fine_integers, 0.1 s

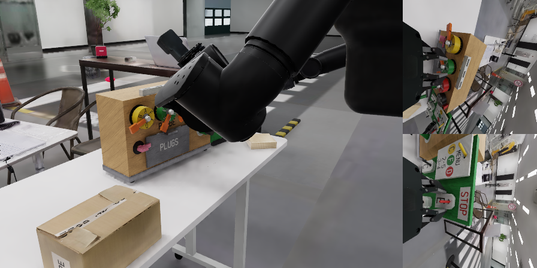R 522 -406 211, 90 -14 -41, -11 -99 10, 42. L 499 53 288, 81 -31 -51, -9 -91 41, 34. Camera -128 780 500, 55 -76 -33, -81 -58 0
52222,-40609,21118,25265,-555,16123,4156,49883,5323,28816,24117,1602,12583,3436

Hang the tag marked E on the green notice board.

52246,-40615,21112,25254,-536,16123,3694,49882,5316,28811,24102,1623,12607,3472
